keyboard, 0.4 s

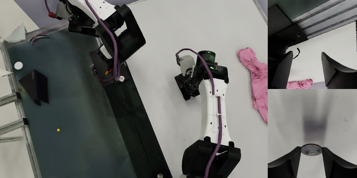R 237 761 144, -3 99 9, 91 -1 41, 43. L -156 698 408, 1 100 3, 12 -3 99, 59. Camera 814, 0 98 21, 100 0 0

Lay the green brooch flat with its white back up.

R> f7 w2 x11 L> a49 s14 q3
